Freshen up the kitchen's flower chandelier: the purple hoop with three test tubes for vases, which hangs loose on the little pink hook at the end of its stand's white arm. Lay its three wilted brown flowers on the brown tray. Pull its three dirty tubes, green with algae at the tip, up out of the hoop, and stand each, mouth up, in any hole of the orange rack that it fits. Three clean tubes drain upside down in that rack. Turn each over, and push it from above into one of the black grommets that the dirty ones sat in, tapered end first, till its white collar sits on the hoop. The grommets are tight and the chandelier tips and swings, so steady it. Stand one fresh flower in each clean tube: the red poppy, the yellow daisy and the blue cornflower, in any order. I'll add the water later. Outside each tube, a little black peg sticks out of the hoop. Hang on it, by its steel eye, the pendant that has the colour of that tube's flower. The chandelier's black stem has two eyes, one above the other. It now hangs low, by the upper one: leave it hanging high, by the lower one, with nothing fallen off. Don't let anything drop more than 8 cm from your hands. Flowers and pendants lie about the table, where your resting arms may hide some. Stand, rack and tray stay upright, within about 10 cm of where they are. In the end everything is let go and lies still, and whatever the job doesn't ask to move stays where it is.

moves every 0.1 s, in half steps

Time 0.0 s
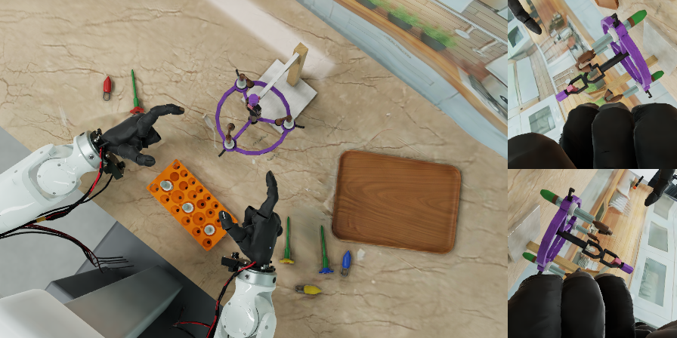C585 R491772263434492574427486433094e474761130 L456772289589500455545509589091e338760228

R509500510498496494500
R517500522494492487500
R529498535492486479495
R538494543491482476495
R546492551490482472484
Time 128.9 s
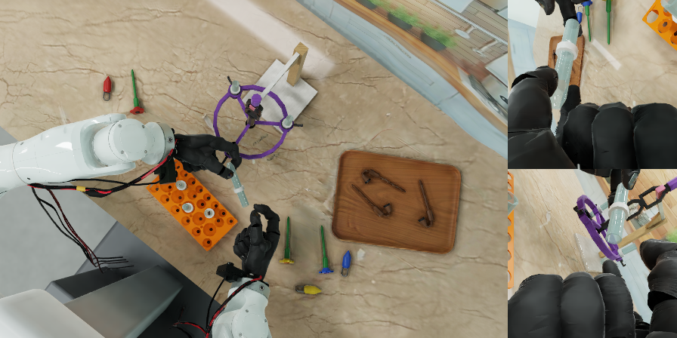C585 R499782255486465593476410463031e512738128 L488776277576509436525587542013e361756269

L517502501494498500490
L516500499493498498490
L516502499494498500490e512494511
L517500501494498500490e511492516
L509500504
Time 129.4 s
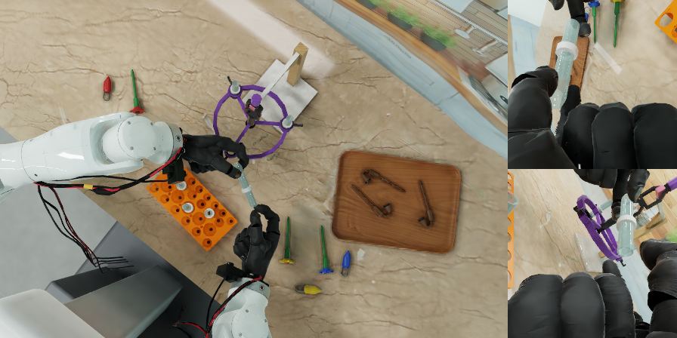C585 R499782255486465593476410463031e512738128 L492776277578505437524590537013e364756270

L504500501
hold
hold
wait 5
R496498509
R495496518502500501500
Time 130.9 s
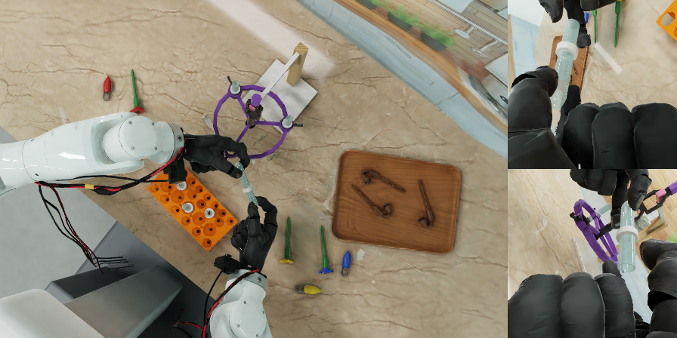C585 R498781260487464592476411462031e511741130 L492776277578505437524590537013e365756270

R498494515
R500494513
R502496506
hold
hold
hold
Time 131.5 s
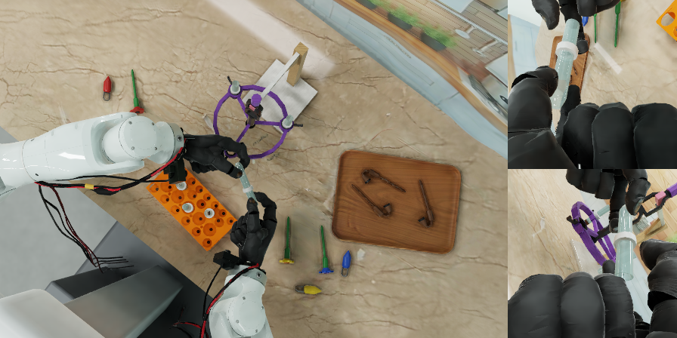C585 R497780262487464592476411462031e510742132 L492776277578505437524590537013e365756270

R502500499500500500468
R500500500502500499468
R500500500502500499490
R500500500500500500490
R500500500500500500490
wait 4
L501500502500500500519
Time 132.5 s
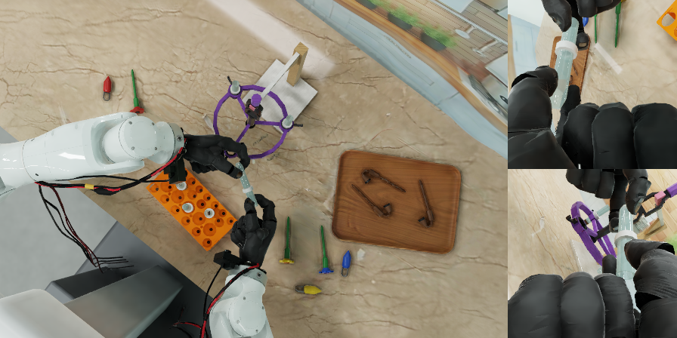C585 R498780262486464592476411462013e510742132 L492776277578505437525590537014e365756270

L500500500500500500519
L500500500500500500513
hold
hold
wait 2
R499498504498496494490 L483498513
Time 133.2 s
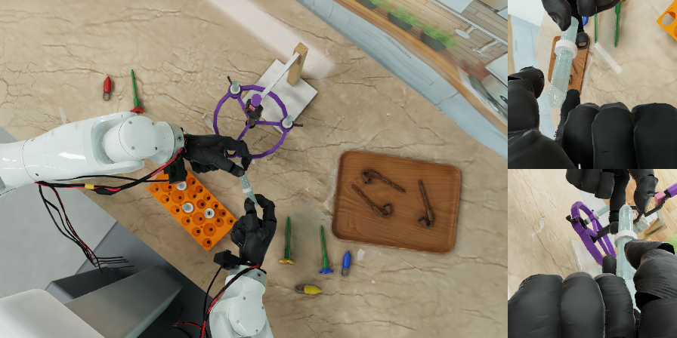C585 R497780262486464592476411462013e511742132 L492776277578505437525590537028e364755270

R496496507496490487490 L465498529
R497494511494486479490 L448500542497500503500
R498492515491484476490 L440502544493500506500
R499492511496490485490 L459502533495498506500e465468523
R499488511498492486490 L460514526490498509500e469466523
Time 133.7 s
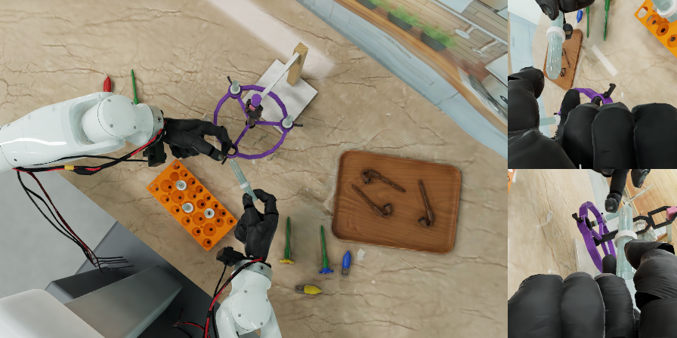C585 R497780265471473592466413463013e513741134 L481776285577504437522592532028e355749274

R495492510494488481490 L445524526483500513500
R495488512494488481490 L441526534484498515500
R495488512494488481491 L453534541483498513500
R496488514494488481491 L463544544481498512500e494472523
R498488513494488481491 L464550550479496512500e501472527
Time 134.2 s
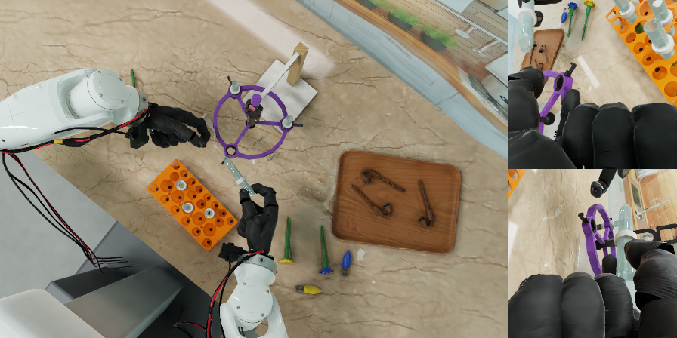C585 R496778267457485589455418464013e516739136 L469785292577501436511598515028e351743279

R498490509499492488491 L477532534488498508500
R496490507499490488491 L495526541490496509505
R495492510495488483491 L507532552483496513505
R496488514494488481491 L510534564481496514500
R492484517493484477491 L522528556483496513500
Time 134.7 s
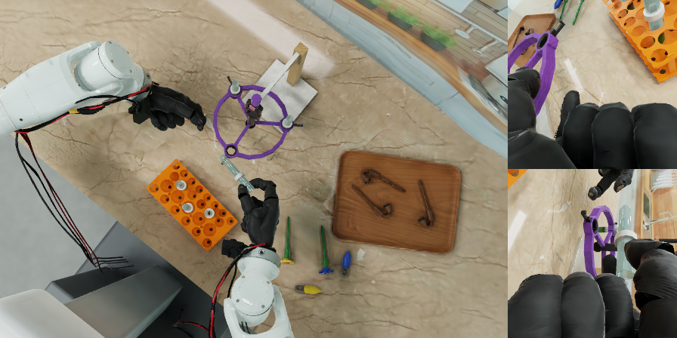C585 R495777270447497585446424463013e518738139 L468794304579501438499600500032e359741284

R491482519492480473491 L535524548483494513500e578480532
R492480521492480471491 L528510525490496507500e548480523
R492480521494482471491 L510500512
R492478521494480471491
R491480519492480471491
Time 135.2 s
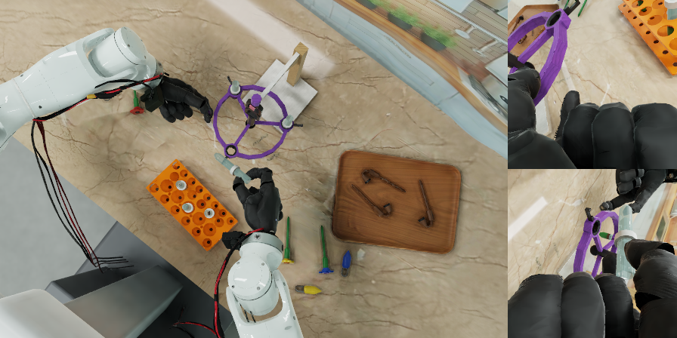C585 R493774274435520573434436459013e522736146 L472796308580501440495600494032e368738288

R492478521492480471491
R490480522492480471491
R492480521494480471491 Le499484511
R493482521494480471491 Le500480513
R493482521492480471491 L497502503
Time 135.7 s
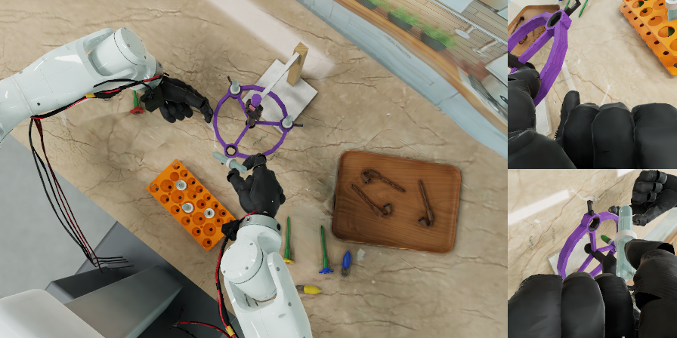C585 R491771278431543558428451451013e526732155 L472796308580500440495600494032e368736289

R494480523492482471491
R494480523491482469491
R492482521491480469491
R492482523494480471491
R494482523492480471491 Le500484508
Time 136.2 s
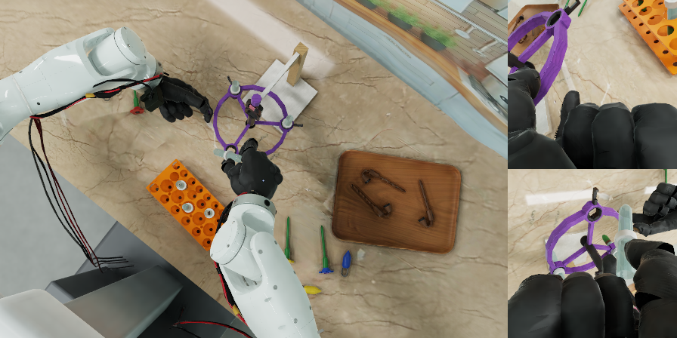C585 R489768283437566542426466442013e529724168 L472796308580500440495600494032e368735289

R495482520491480469491 Le501482510
R495480520493480469491 L497502503
R493484521491480469491
R493486521491482469491
R494486523491482469491
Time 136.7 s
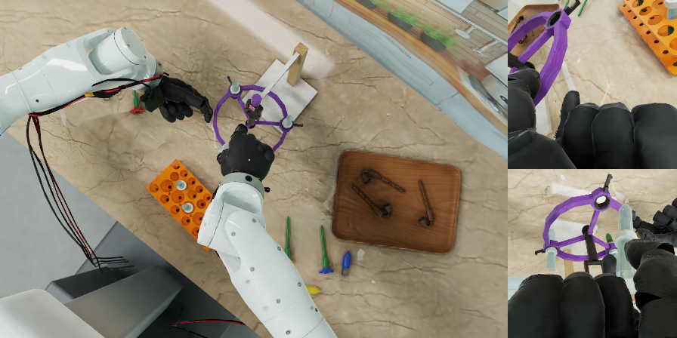C585 R487765287452584525430480431013e531713180 L472796309580501440495600494032e368733291

R493490521491480469491e495438554
R495496520491480469491 Le502486508
R497504518491480469491 Le503484510
R497508511494486479491 L497502505
R500510506497492488491
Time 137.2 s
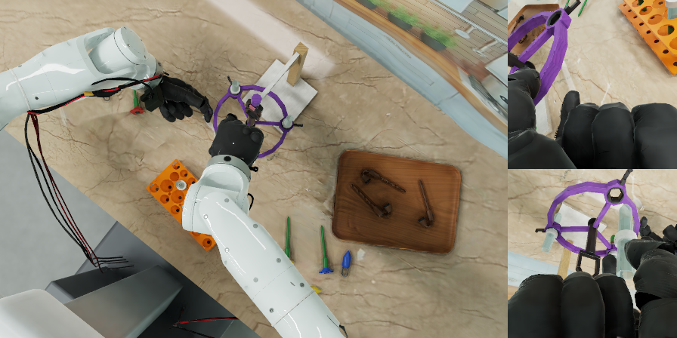C585 R486766291469594513438490422013e529702192 L472796309580501440495600494032e368731292

R501514504498494492491
R501514502498496492491
R499514502498496492491
R501510502498496494491 Le502488506
R500504500 Le502488506
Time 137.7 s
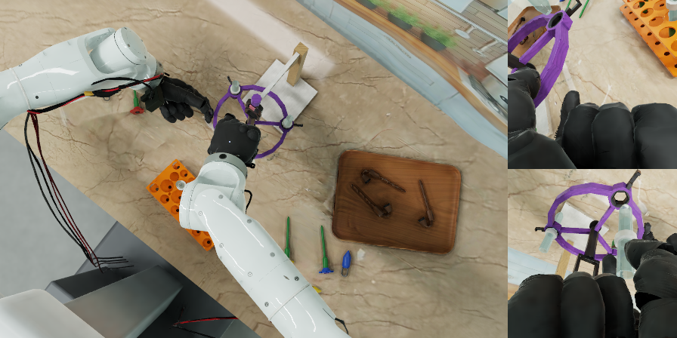C585 R486769291474596510440492420013e527701194 L472796308580500440495600493032e368730292

hold
hold
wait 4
L510498491
L516496483
L519496478
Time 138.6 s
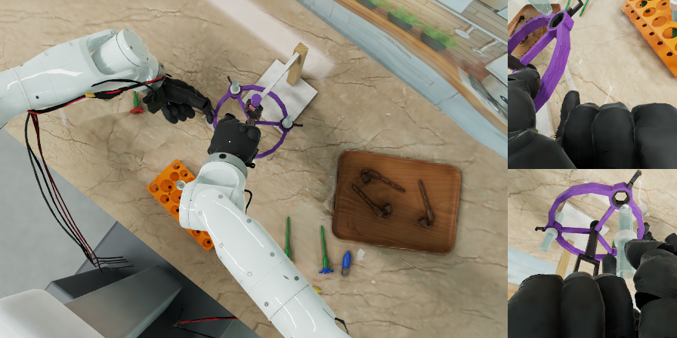C585 R486769291474596510440492420013e527701194 L473796307580501441495600495032e369730292

L511498486
L509500489
L512500490
L515500485e510490505
L513498486e509488508
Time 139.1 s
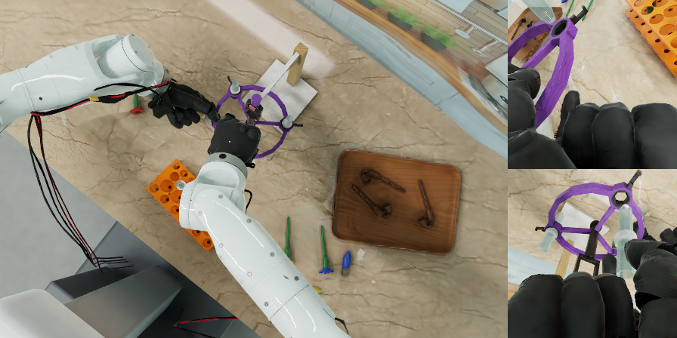C585 R486769291474596510440492420013e527701194 L476796305581500441495600494032e370730292

L510500491
L507498494502502499466
L503500495500502500466
L501502498500500500491
L501502498500500500491
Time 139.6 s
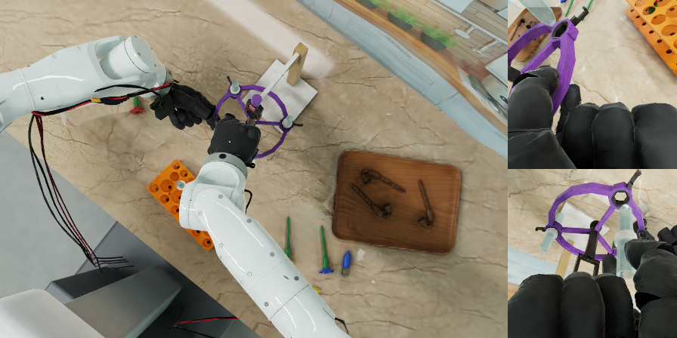C585 R486769291474596510440492420013e527701194 L477796305580501440495600495012e371729293

L501500496500500500491
L499502496
L499502496
L499502496
L499502496
L499502496
L499502496
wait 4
R504504499
R507510496499500502491
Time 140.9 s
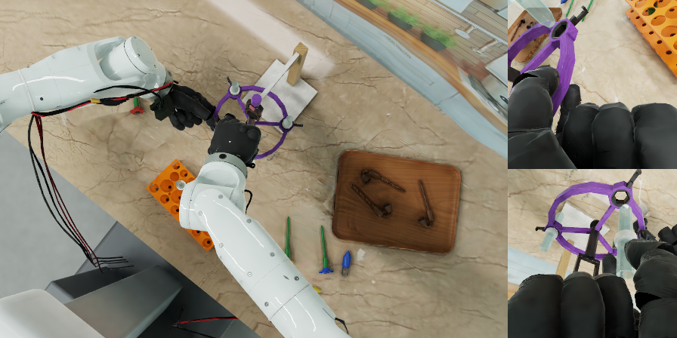C585 R486769291474596510441492420013e528701194 L477796304580500440495600494012e370729293

R509512495
R511512495497502503491
R507514496
R503516497
R501518498
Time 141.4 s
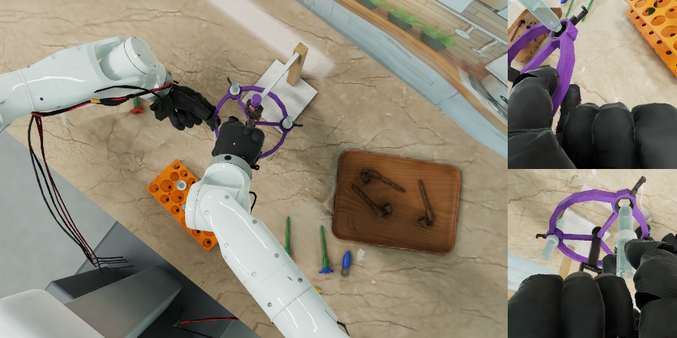C585 R487772290473596509440490421013e528703193 L477796304580500440495600495012e370729293

R502516499
R499516498
R498518499
R498518499
R499516498
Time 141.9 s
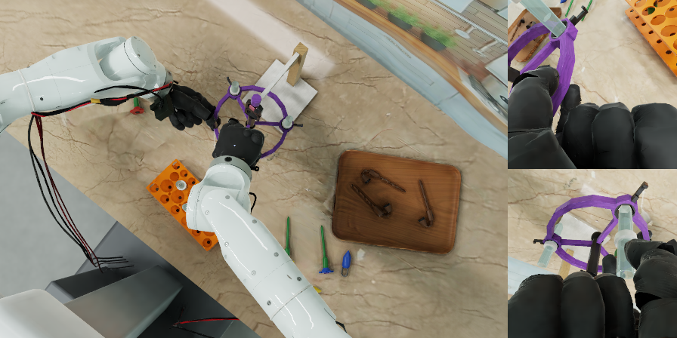C585 R487775290473596509440490420013e528705193 L477796304580501440495600495012e370729293

R499516498
R499520498
R499522496
R499522496
R497522497
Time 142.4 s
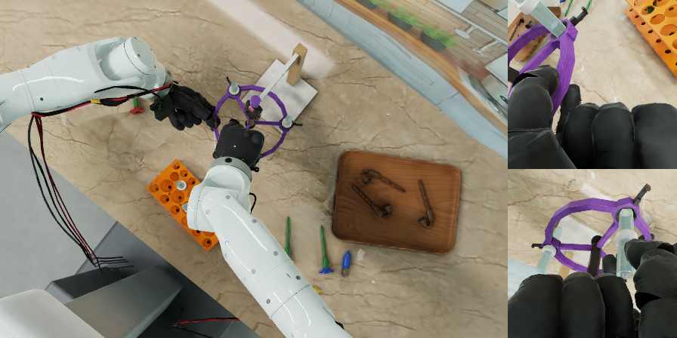C585 R487779290473596509440491420013e527707193 L477796304580501440495600495012e370729293

R496522495
R496522495
R496520495
R498520494
R498522494
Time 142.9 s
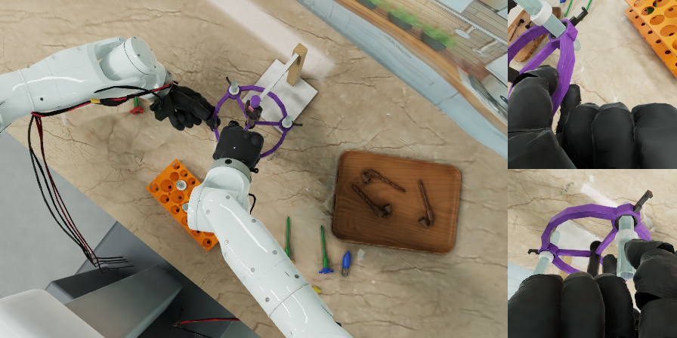C585 R487782290473596509440491420012e527709194 L477796304580501440495600495012e370729293

R496524495
R496522495
R496520495
R496522495
R496522495e497522497
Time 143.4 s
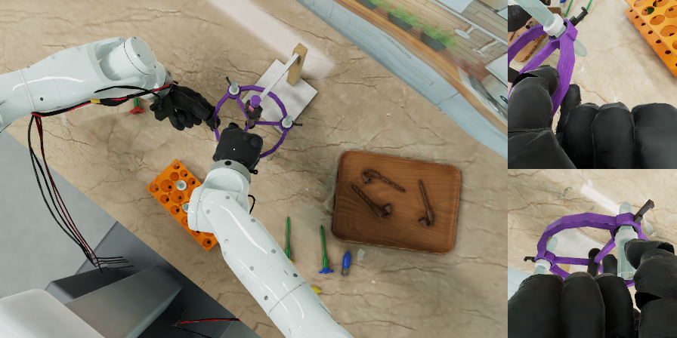C585 R487786290473596509440491420012e526711194 L477796304580501440495600495012e370729293

R498522494e498522494
R499514496
R500500500500500500491
hold
hold
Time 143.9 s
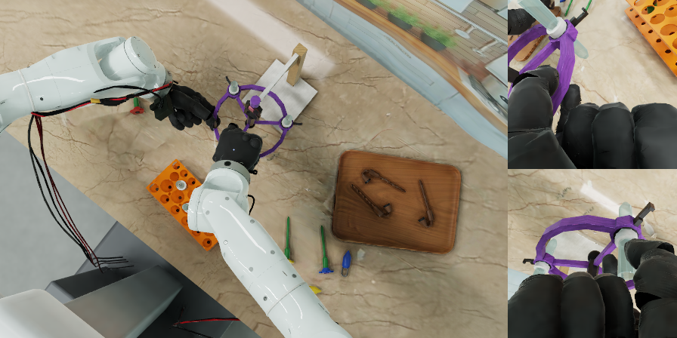C585 R487787290473596510440491420012e526713193 L477796304580501441495600495012e370729293

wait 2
R500502500500500500519 L502500499500502500523
R500502500500500500519 L502500499500502500523
R500502500500500500512 L502500499500500500515
L498500507
L498500507
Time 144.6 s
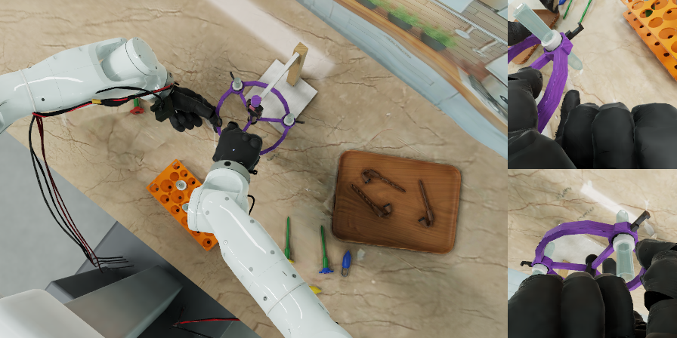C585 R487787290473596510440491420026e526712193 L477796303580500439495600494030e370729293

L498500509
L500500508
R506480498 L483500520
R511458495 L468498532
R502436491494502500500 L456500544502490501500
R491426490490506501500 L457500546502480501500
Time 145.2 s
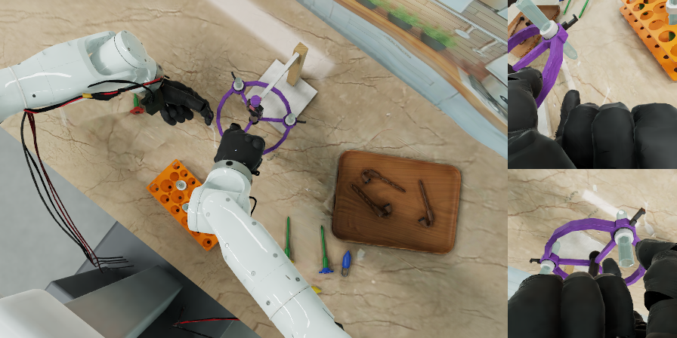C585 R488780287473596505439487422026e527708194 L471796308582501443495600494030e367728293

R489444499 L471500529502486501500
R479454523493504498500 L484502515502484501500
R467458537484508496500 L493500512504478501500
R463448552488506495500 L490502509502478501500
R476454559494504493505 L492500509502478499500e472494496
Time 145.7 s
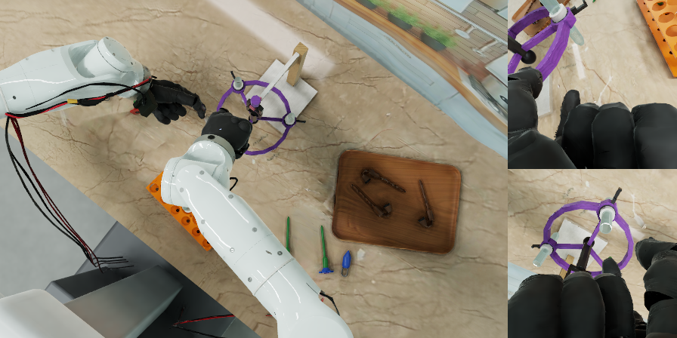C585 R481769294476597497434481427027e521699205 L468796311591502458495600494030e359729291

R487462568496506493505 L496500507502478501500e474494495
R488466572496506495500 L493502506505478503500
R492476546e468494534 L497498505502486499500
R497480547501504496500 L495502504501486502500
R497484561498506494500 L497500511502478501500
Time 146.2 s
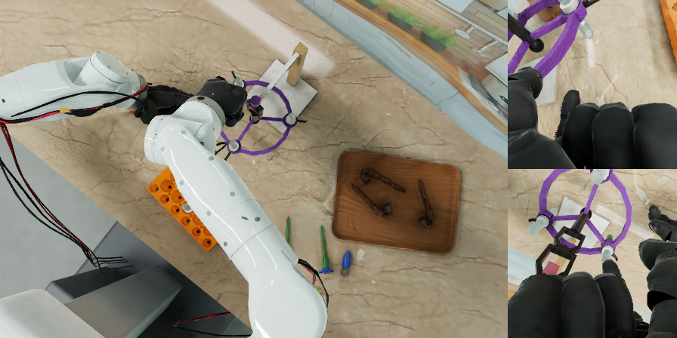C585 R480763308480598495430482431030e510695216 L468796312596503473495600495030e354729289

R496480574498504492500 L498500507504478501500
R499484546 L497502505502486501500
R506498544502506493500 L497500505502486499500
R515512558501508489500 L496498509502478501500
R516518564499508490500 L497500505502476501500
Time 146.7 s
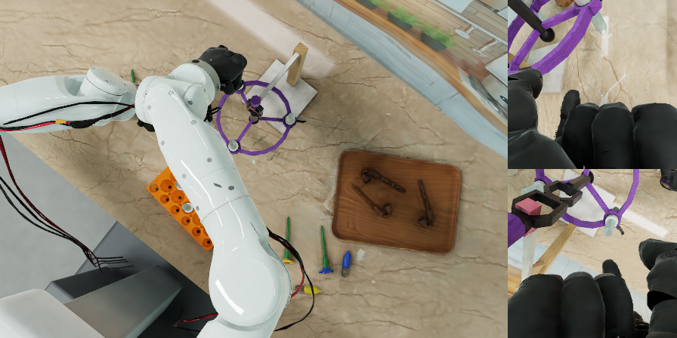C585 R482763323487599496426487434030e497696226 L468796312599504490495600496030e352730288

R519538536500506492500 L499500504502478501500
R522554510500506492500 L500502506501480502500
R518558497498504494500 L502500506502482501500
R514546498501504496500 L501498504502486499500
R508526498 L501500502500492500500
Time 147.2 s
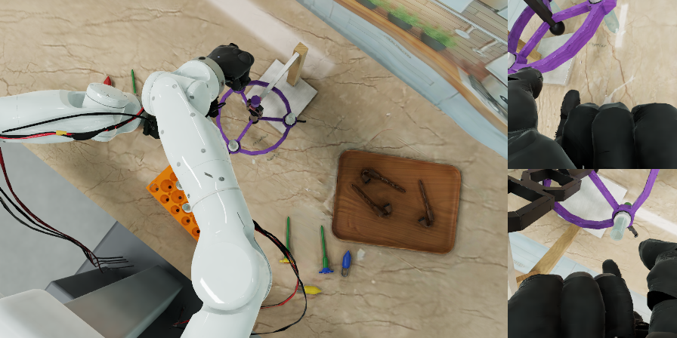C585 R486773326493600497423492437030e491703229 L468796312600505505495600496030e351732286

R503522497 L502500508501492502500
R503520497499502498500 L507498508502492501500
R503524495 L508498506502492499500
R501518498 L506500505500492500500
R503516497 L504500505500494500500
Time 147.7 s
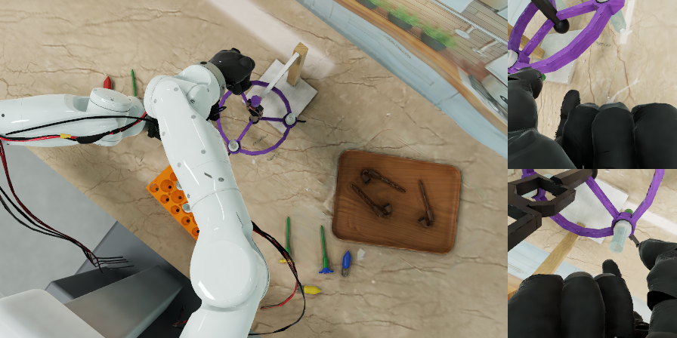C585 R487778326493600497422493438030e490706229 L470796313599505510495600496030e352733286

R503514497 L504500507502494499500
R503516497499500498500 L502500508502494501500
R505516496e499520498 L504500507501494502500
R501510498e499516498 L502498508
R497506497 L500498508
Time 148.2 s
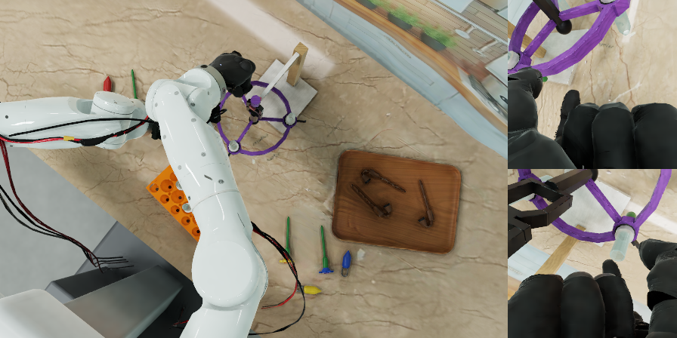C585 R487781325495600497422494438030e490709229 L471796312599506513495600496030e354734286

L498500509
L496500509
L496500509
L496500509
L496500509
L496500509
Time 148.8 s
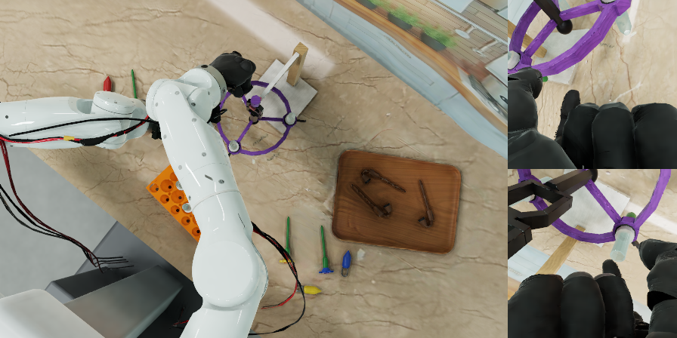C585 R487781325495600497422494438030e490709228 L471796313599506513495600496030e354734286

L498500507
L499500504
hold
hold
L514500511
L526500517
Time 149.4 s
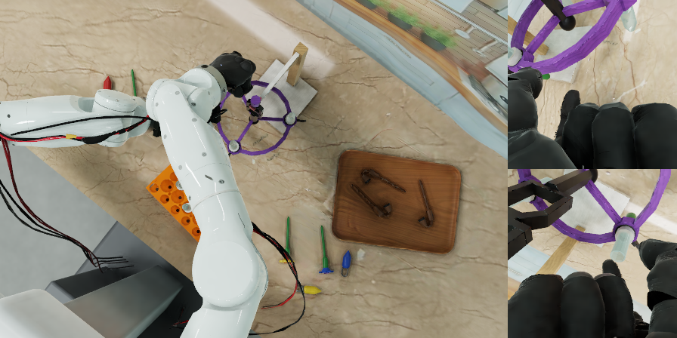C585 R487781325494600497422494438030e490709228 L472797315599506514494600496030e355735286

L530498518
L517498510
L516498504
L519500501
L519500501
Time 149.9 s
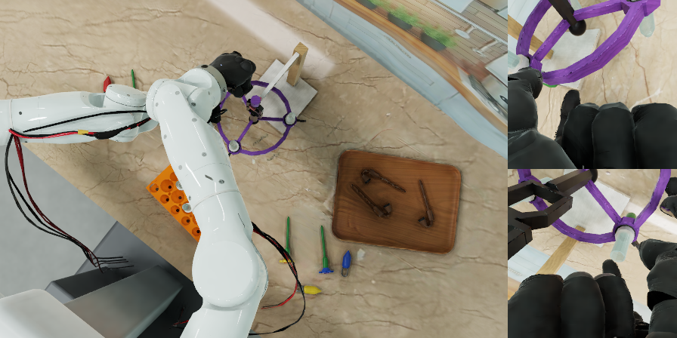C585 R487781325494600497422494438030e490709228 L477797317599506514495600496030e360736287

L517500501
L515500502
L512500499
L506500498500500500469
L502502499500500500469
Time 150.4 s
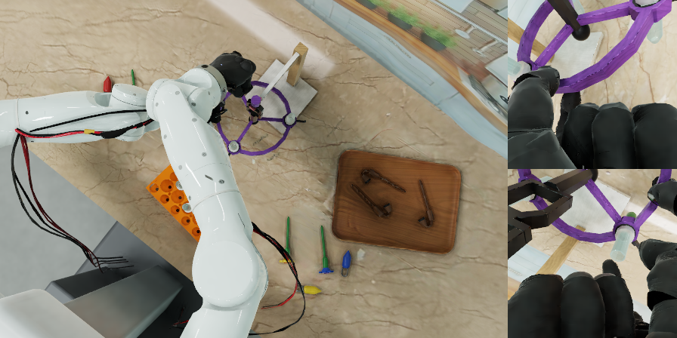C585 R487781325494600497422494438030e490709228 L479797317599506514495600496012e362737287

L500500500500502500491
L500500500500502500491
L499500498500500500491
L498504501
L496508501
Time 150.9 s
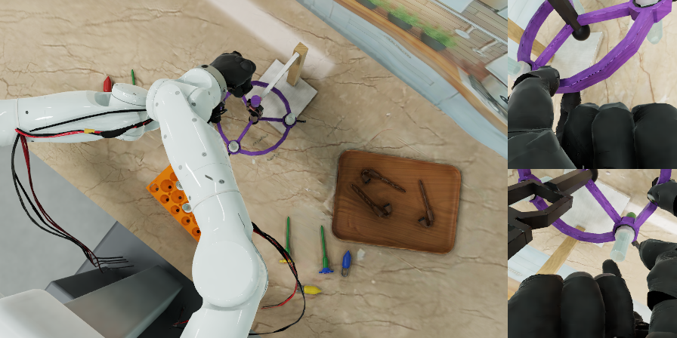C585 R487781325494600497422494438030e490709228 L480797317599505514495600496012e362737287

L496508501
L496506499
L496506499
L496506499
L496506499
L496506499
L496506499
L496506499
R506510505503502495500 L498506499
R511518509506502492500 L498506499
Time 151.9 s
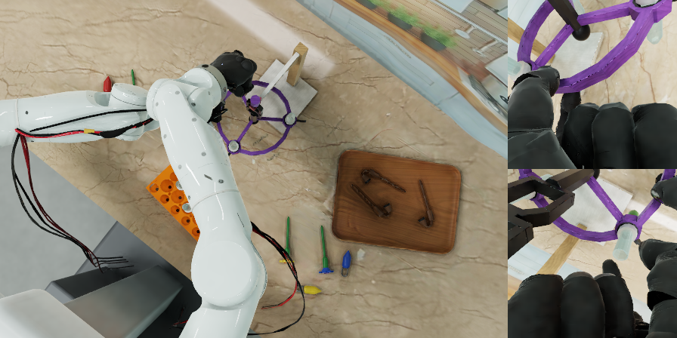C585 R488782326496600498421496438030e489709229 L480797318599505514496600496012e362737287

R510522507506500492500 L498506499
R507522502 L498506499
R502520499 L498506499
R500518500 L498506499
R498516501 L498506499
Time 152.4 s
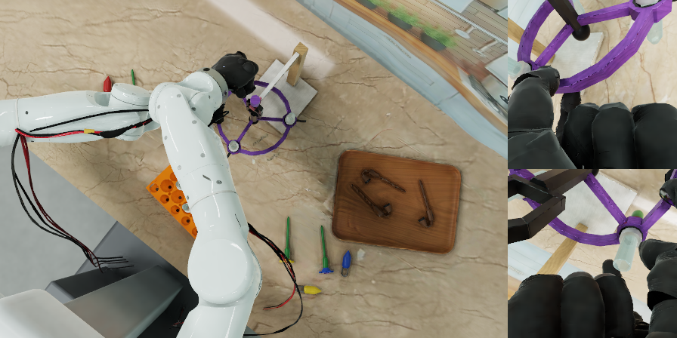C585 R490786327499600500421499439030e488713229 L480797318599505514496600496012e362737287

R498516501 L498506499
R498514501 L498506499
R500508500 L498506499
L498506499
L498506499
L498506499
L498506499
L498506499
L498506499
L498506499
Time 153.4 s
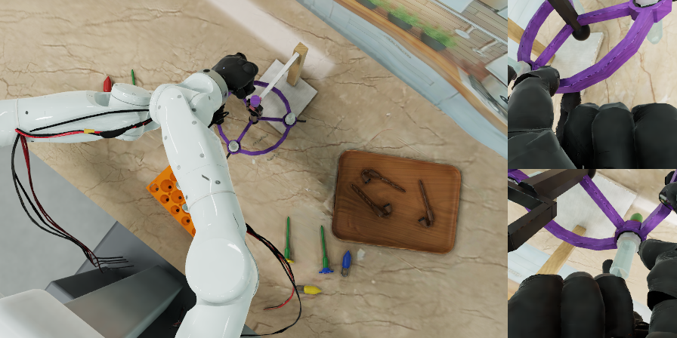C585 R490788327499600500421499438030e487714229 L480797318599505514496600496012e362737287

R500500500500500500469 L498506499
R500500500500500500469 L498506499
R499500498500500500490 L498506499
R499500498500500500490 L498506499
R500500500500500500490 L498506499
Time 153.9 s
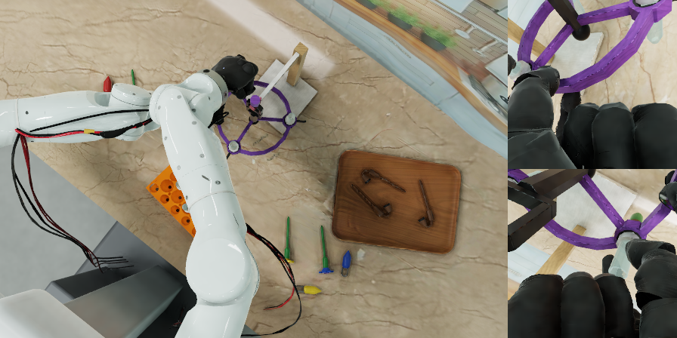C585 R490788327499600500421500438014e487714229 L480797317599505514496600496012e362737287

L496506501
L496506501
L498506499
L496506499
L496506499
L498506499
L498506499
L496506499
R500496500 L496506499
R500490500 L498506499
R500484500 L498506501
R500482500 L496504501
R500484500 L496504501
R500484500 L496504501
